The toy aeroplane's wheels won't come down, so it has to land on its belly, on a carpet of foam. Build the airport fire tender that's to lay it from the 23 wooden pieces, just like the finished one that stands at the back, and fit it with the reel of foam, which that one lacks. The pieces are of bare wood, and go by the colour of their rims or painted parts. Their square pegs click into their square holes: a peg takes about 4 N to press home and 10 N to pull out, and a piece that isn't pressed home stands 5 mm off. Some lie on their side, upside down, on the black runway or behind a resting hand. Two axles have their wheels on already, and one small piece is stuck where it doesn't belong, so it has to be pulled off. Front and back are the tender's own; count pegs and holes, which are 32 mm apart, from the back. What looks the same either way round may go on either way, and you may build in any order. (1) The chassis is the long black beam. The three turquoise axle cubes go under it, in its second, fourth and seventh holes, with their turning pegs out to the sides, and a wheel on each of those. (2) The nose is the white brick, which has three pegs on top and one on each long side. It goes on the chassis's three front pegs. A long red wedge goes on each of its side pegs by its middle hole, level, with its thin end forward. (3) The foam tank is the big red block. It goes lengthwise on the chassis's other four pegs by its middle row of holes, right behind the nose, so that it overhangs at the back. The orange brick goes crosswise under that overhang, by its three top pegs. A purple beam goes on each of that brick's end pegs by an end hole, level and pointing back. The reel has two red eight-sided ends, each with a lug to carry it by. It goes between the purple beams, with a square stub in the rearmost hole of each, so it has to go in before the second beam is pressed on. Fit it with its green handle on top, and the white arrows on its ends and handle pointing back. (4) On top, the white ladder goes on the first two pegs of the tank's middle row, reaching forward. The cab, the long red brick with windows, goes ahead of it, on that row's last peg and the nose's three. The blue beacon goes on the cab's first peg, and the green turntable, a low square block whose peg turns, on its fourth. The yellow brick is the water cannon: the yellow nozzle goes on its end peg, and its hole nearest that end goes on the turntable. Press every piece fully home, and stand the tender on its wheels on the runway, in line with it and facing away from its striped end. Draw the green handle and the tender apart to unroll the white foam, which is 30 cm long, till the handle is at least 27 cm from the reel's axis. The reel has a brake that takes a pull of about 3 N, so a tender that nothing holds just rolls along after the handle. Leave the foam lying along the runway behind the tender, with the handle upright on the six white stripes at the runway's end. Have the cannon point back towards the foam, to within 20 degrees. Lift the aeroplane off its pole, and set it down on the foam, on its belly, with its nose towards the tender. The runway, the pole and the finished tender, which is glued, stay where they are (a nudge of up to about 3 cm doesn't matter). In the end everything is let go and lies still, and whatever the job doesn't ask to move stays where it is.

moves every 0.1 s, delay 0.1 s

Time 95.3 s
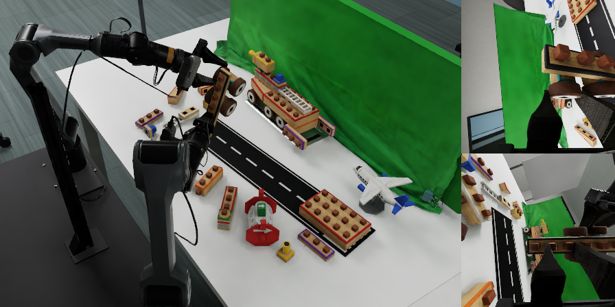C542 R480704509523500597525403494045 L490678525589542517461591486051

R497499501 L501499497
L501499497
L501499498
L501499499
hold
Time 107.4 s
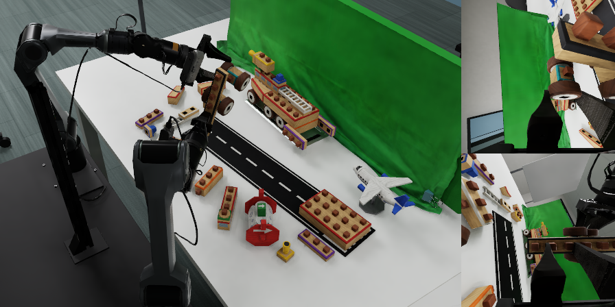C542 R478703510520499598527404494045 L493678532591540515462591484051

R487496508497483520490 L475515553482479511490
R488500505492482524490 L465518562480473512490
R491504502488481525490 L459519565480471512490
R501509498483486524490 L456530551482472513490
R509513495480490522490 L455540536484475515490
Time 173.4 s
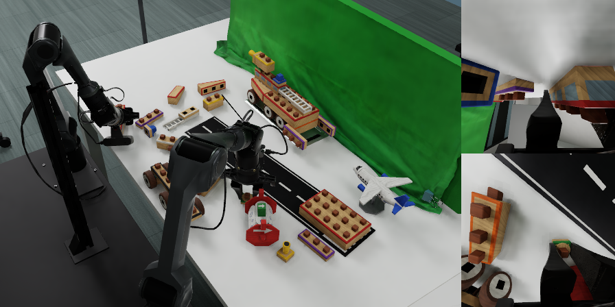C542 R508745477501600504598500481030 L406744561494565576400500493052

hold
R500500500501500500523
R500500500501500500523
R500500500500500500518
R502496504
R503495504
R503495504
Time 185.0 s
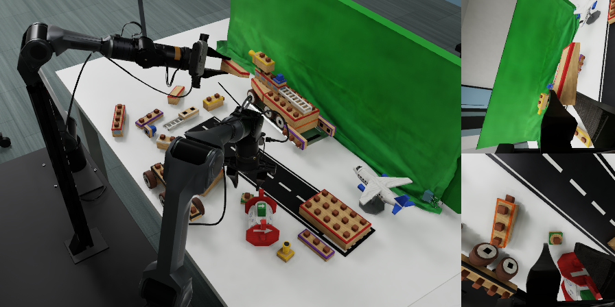C542 R507734477501600504598500481052 L494680538592531524482588456031

L479470444518517484490
L471467438520519481490
L467467437521519479490
L460473440519519479490
L456479441519518479490
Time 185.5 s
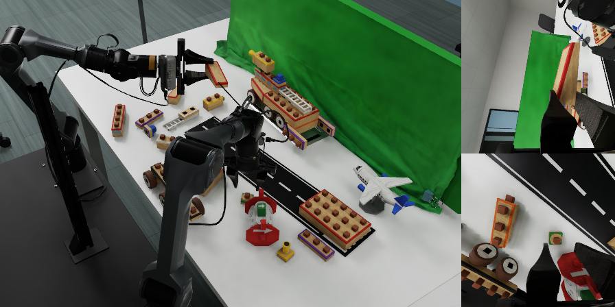C542 R507734477501600504598500481052 L483668515600504504496599484031

L465510451515516489490
L477538462511512499490
L490563478506507511490
L496574489504504518490
R497489505503499500500 L498576497502501521490
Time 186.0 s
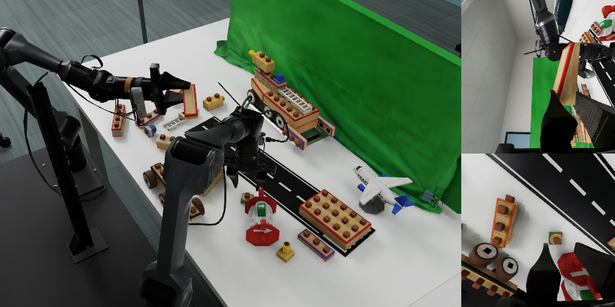C542 R507734477501600504598500481052 L471677499599499485501600503031

R493477510507499501500 L497577498501501521490
R486457516513498501500 L495565499500500518490
R479442520517497503500 L494553499500500515490
R472432520519495503500 L496531499500500509490
R469427518520494504500 L499516499499500505490
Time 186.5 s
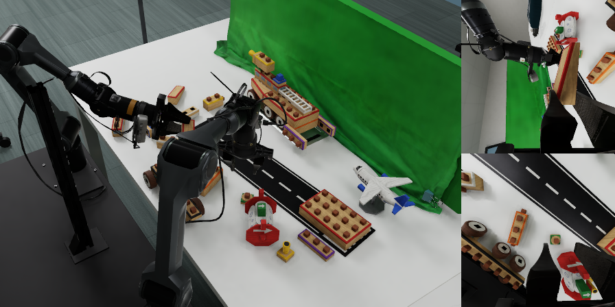C542 R504720482501598519598503483052 L469702498596523484478597506031

R458433510521491506500 L501508499
R448440504522488508500 L501507499
R439468494520486511500 L501507499
R434495488517485513500 L501507499
R446511487513488512500 L501506499
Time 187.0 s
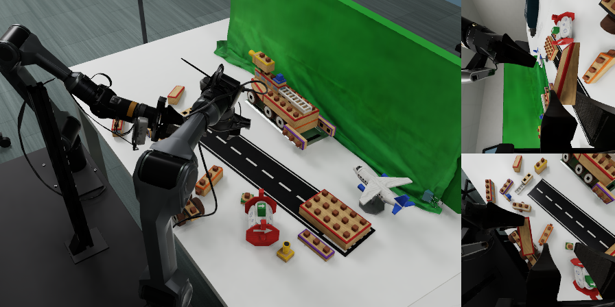C542 R482695482484587547598517501052 L469704498596525484475597505031

R459514489510492509500 L500504499
R477508495507496505500
R490504500504499502500
R497502502
R499502502
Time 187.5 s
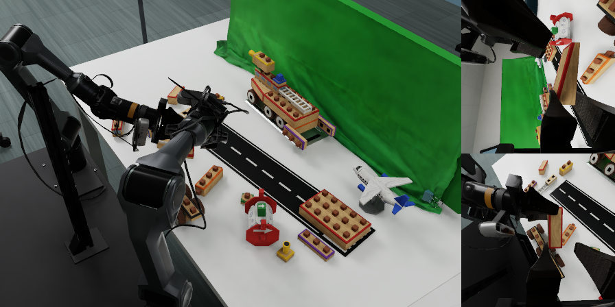C542 R471698479474581552596524510052 L469705498595526484474597505031

R500502501
R500502501
R499502501
hold
hold
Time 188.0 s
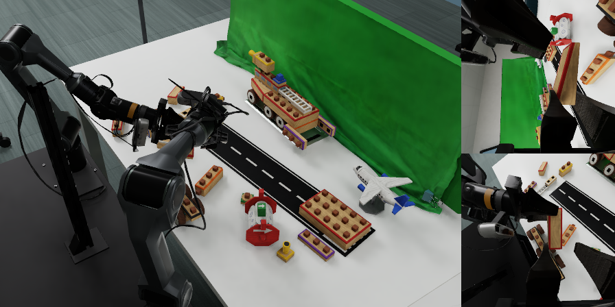C542 R471699479474581553596525510052 L469705498595526484474597505031

hold
hold
R498505504501500500500
R496511509
R495515512
R496516512
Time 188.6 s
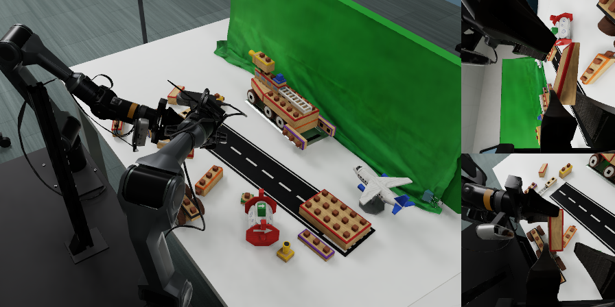C542 R470700481474580554596524510052 L469705498595526484474597505031

R497517510
R498513507
R499512505
R499512505
R498513506
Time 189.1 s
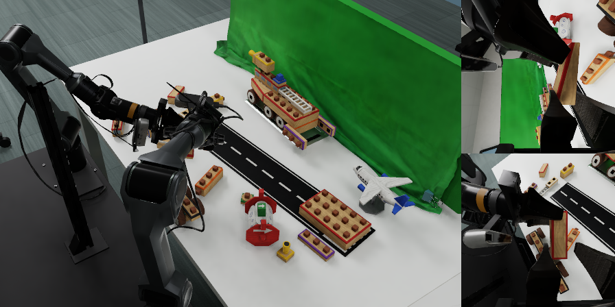C542 R469703484474580555597524511052 L469705498595526484474597505031

R498513506
R498513506
R499511504
R499509503
R500507502
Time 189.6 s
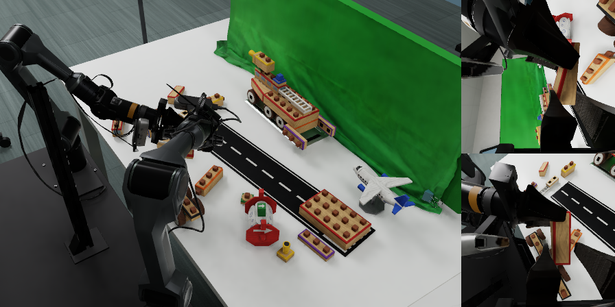C542 R468706485474580555597524511052 L469705498595526484474597505031

R500507501499500501460
R500507501499500501460
R500506501498500501464
R500504501499500501471
R500504501499500500471 L501498500
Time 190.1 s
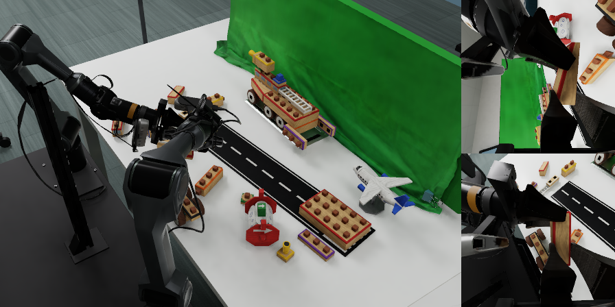C542 R468707486474579555596525511031 L468706498595527484474596504031

R500503500499500500471 L501497500
L501497500
L501497500
L501497500
L501497500
L501497500
L501497500
L501497500
L501497500
L501497500
L501497499
L501497500
L501497500
L501497499
L501497500500500499523
L501497499500500499523
L501498500500500499518
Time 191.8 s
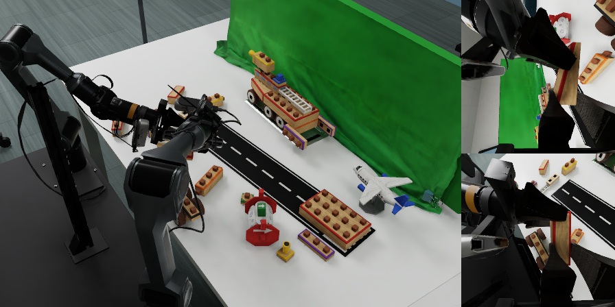C542 R468708486473580554596525510031 L469706498595527484474596504043

R500497500 L498503500
R500497500 L498503500
R500497500 L498503500
R500497500 L498503500
R500498500 L498503500
R500498500 L498503500
R500498500 L499503500
R500498500 L499503500
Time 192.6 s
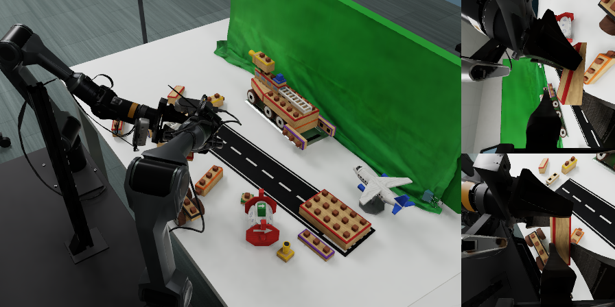C542 R468708486474580554596525510031 L469705498595525484475597505053

R500498500 L499502500
L499502500
L499502500
L499502500
L499502500
L500502501
L500502501
L500502501
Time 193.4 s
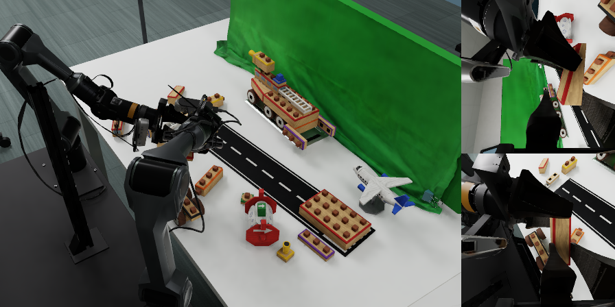C542 R468708486473580554596525510031 L469705498595525484475597505053

hold
L490501503
L480501505500500502500
L474490507500499501500
L472480510500498499500
L488460514500496492500
L503446516500495487500
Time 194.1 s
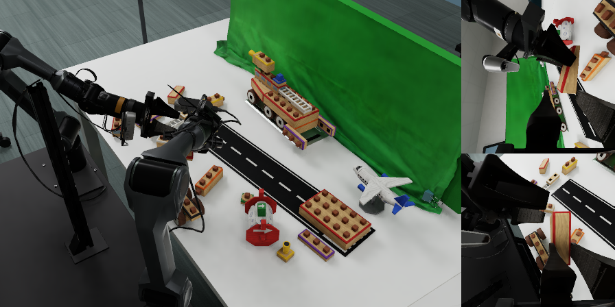C542 R468708486473580554596525510031 L461699500596522485478598504053

L512434517500494484500
L513425518500494482500
R494504510499498498490 L508424518501494482500
R489508520498496496490 L503425518501494482500
R477517537496494493490 L498426518501493482500
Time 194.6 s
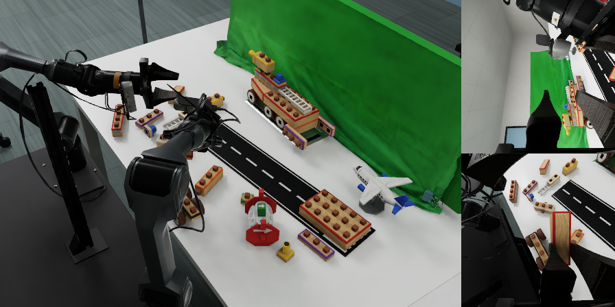C542 R467707487474580553596523512031 L464672506600498491502600504053

R469526548495494491490 L494425518501493482500
R461532553497494490490 L489425518502493482500
R457533553499493489490 L486426518502493482500
R451534549501493490490 L482430515502494483500
R446534545502493490490 L480434513502494484500
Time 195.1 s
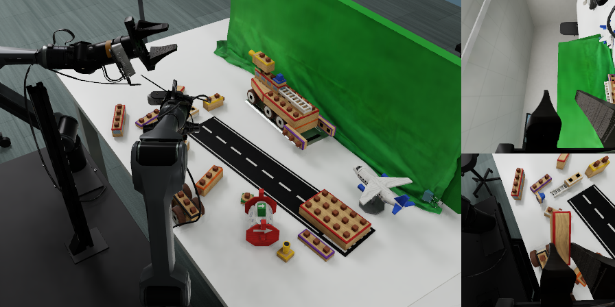C542 R451718505478586546596512524031 L461641512596471499529596508053

R449538538503494491490 L481446510502495487500
R454542532503495493490 L483457508502496489500
R472543521503498496490 L490475506501497494500
R489541513 L495487504500498497500
R500526507 L498493502
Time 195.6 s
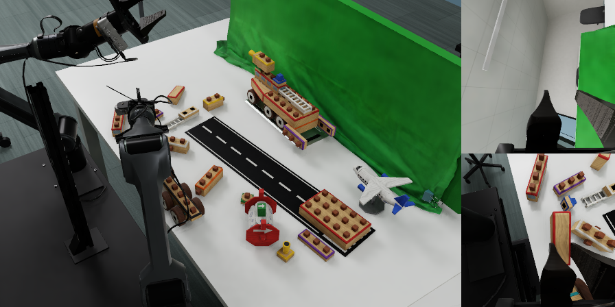C542 R431735517483587546594500534031 L455623515590457503543590512053

R503516503 L498494502
R503509502 L499495502
R503507501 L499495502
R502507501 L499496502
R502508501 L500498501
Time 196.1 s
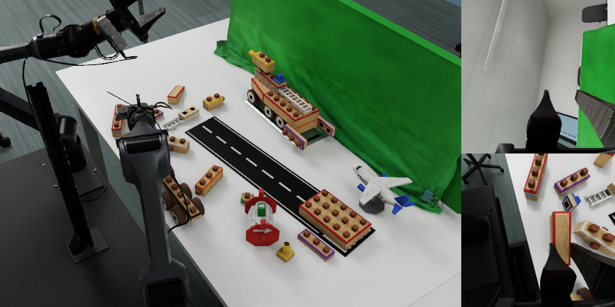C542 R431737518483586547594500534031 L454622516589455503544589512053

R502507500
R502505500
R502502500
hold
hold
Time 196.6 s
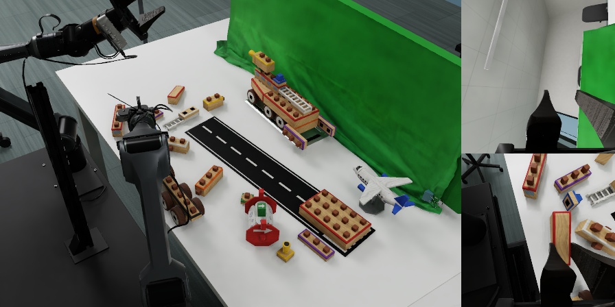C542 R431739518483586547594500533031 L454622516590456504544589512053

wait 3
R500504500
R501508501
R501510501
R501510501
R500507500
R499506500
R498507501
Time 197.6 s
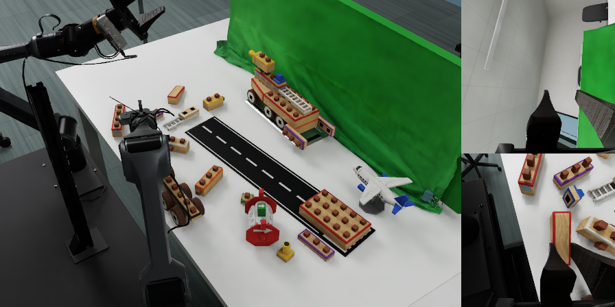C542 R432743518484587547595500532031 L454622516589456504544589512053

R498506501
R498504500
R498503500
R498503499
R498503499
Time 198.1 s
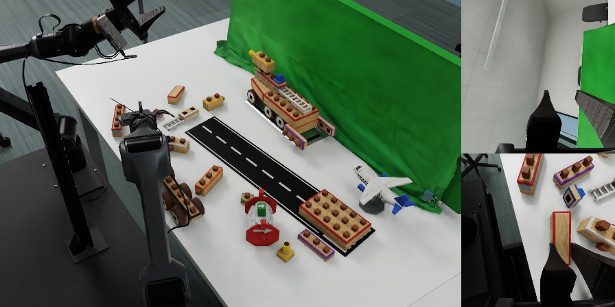C542 R432743519484586548595499532031 L454622516589456504544589512053

R498503499
R499503499
R499503499
R499503499
R499502499
R499502499
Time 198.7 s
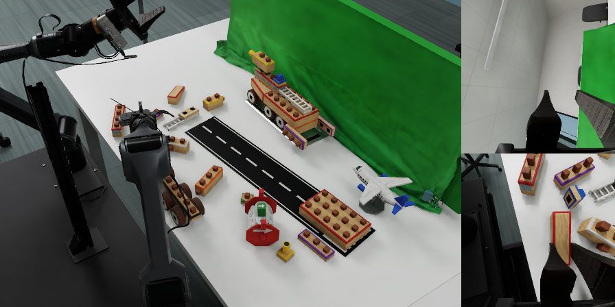C542 R432743519484586548594499533031 L454622516589456504544589512053

R499502499
R499502499
R500502499
R500502499
R499502499
R499502499
R500502499
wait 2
R500501499500500500523
R500501499500500500523
R500501499500500500518
R500493502
R500491503
R499491503
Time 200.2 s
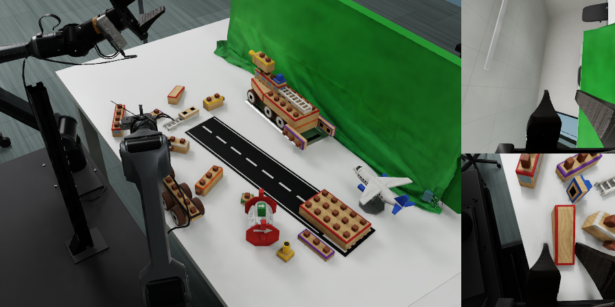C542 R432747518484587546594500533052 L454622516589456504544589512053

R499492503
R500492503
R500493503
R500494502
R500496502
R500497501
hold
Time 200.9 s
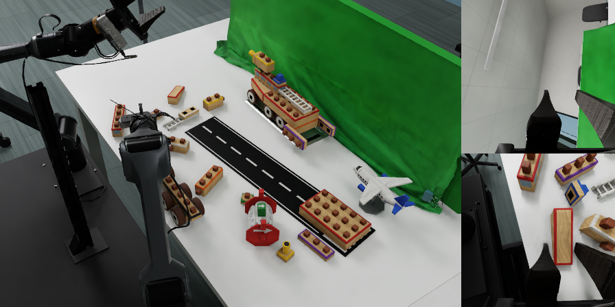C542 R432745518484587547594500533052 L454622516589456504544589512053

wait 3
R501490496 L508506508496499504500
R502480490 L517511515491499507500
R508471491497505501510 L528522529481497512500
R514471493493511501510 L539533539475496517500
R524479505489520501521 L544545548469493520500
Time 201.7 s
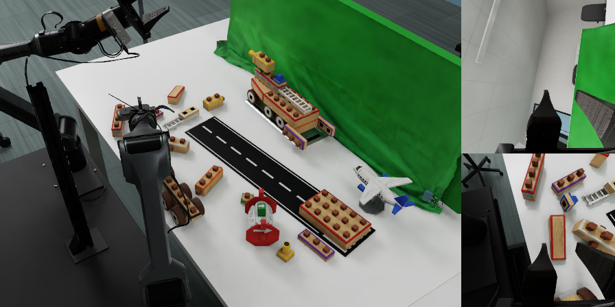C542 R432737518484586549595501531059 L458624521592462511538593502053

R532485516488528501517 L543550553465492520500
R540491519488534500522 L535550551466490517500
R544499514487537499515 L529548549466489515500
R540503507489532498515 L520537535476492510500
R535504502492528497509 L511522522484495506500
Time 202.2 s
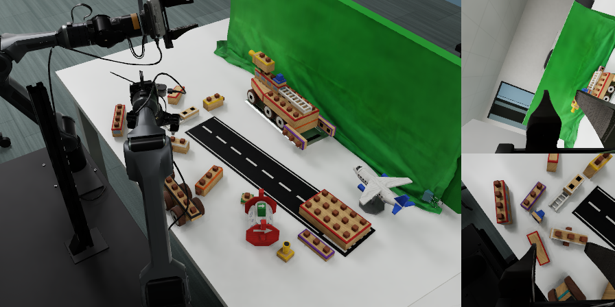C542 R443726526500590543599504491094 L474644542594497533516591463053

R523506499494517497500 L506513513491497503500
R514508497495509498500 L505510510493497502500
R509510496496503498500 L508523521485494505500
R508510496496502498500 L512536533477490508500
R507510497497501498500 L512551545469485510500
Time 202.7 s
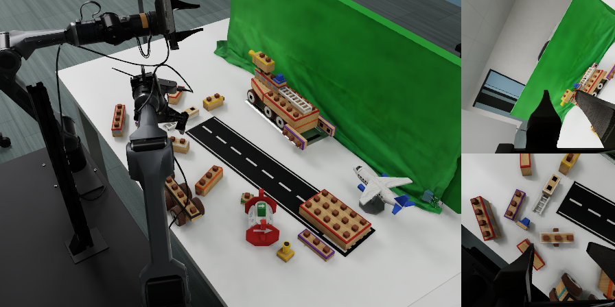C542 R449725527509592539596502473099 L477652551591511540513583446053

R507510497497501498500 L510560550464481511500
R506509497497501499500 L504566552462478510500
R504508497 L499567552463476510500
R502506498 L492568549463474509500
R501503498 L488568547463472509500
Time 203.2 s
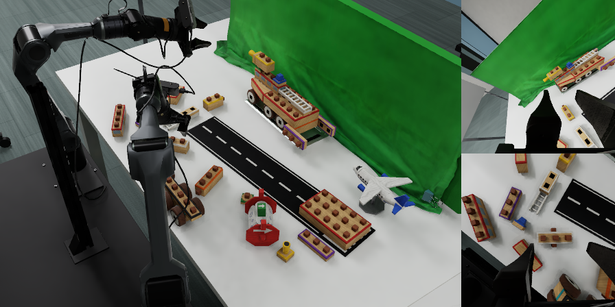C542 R450727526510592537596500472099 L478678572572547551526549417053

L482569543463469508500
L477569540464467508500
L471570535465464508500
R500498501 L468569532466463508500
R500498501 L464567527467461508500
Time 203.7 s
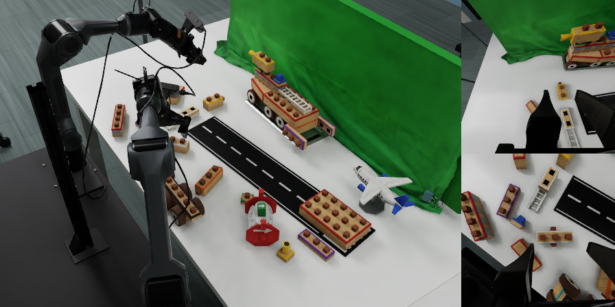C542 R451728526511593536596500472099 L470704587544577547558515420053

R500498501 L461565522468460508500
R499498501 L459561516470460509500
R499498501 L458557511472461509500
L465545506478468508500
L471535503483474507500
